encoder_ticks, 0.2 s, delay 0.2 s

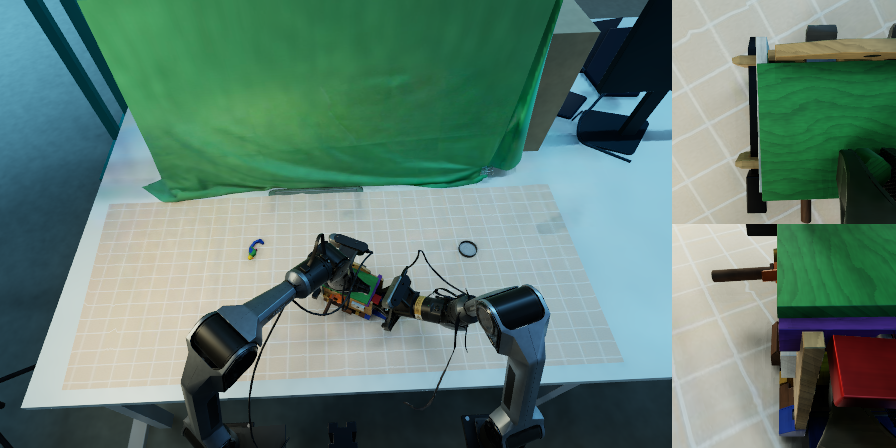R joints 18 115 -36 -54 -51 15, 323 -52 33, 40 78 -48, 89 -45 0, 23. L joints -45 107 -84 6 55 -18, 329 23 110, 24 -12 -96, -45 -89 0, 15. Camera -112 33 1027, 56 0 -83, -2 -100 -2
2248,3351,1637,1434,1470,2216,23,1530,3263,1094,2115,2678,1845,15

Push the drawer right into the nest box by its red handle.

2248,3351,1637,1434,1470,2216,23,1532,3260,1095,2109,2676,1849,24
